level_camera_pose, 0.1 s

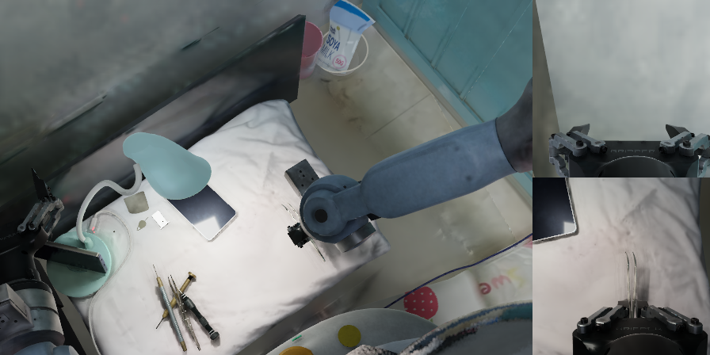R 72 1184 276, -8 99 11, 84 1 55, 10. L -355 823 257, -40 29 87, 91 2 41, 104. Camera 1284, 0 95 31, 100 0 0
R518796319492599511584501555010 L411706314460529587591502541104

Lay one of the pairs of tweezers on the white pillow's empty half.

R520800320493599511584500554000
